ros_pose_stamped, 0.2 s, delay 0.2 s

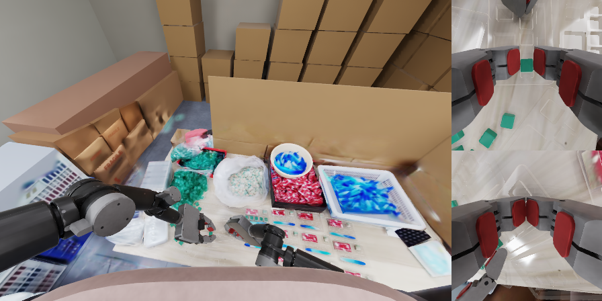R 344 -27 18, 27 34 -90, -57 -70 -44, 11. L 320 62 31, 2 -49 -87, -100 -4 0, 22. Base. Camera 79 -1 942, 68 -1 -73, -1 -100 1
right_pose: {position: {x: 0.3435, y: -0.0274, z: 0.0175}, orientation: {x: -0.918, y: 0.326, z: -0.074, w: 0.212}}
right_gripper: {position: 0.0109}
left_pose: {position: {x: 0.3201, y: 0.0621, z: 0.0313}, orientation: {x: 0.698, y: -0.670, z: 0.184, w: 0.173}}
left_gripper: {position: 0.0219}
base: {forward: 0.0000, left: 0.0000, turn_left: 0.000}

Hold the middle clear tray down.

right_pose: {position: {x: 0.3420, y: -0.0286, z: 0.0158}, orientation: {x: -0.919, y: 0.326, z: -0.073, w: 0.211}}
right_gripper: {position: 0.0107}
left_pose: {position: {x: 0.3163, y: 0.0637, z: 0.0297}, orientation: {x: 0.698, y: -0.671, z: 0.181, w: 0.172}}
left_gripper: {position: 0.0214}
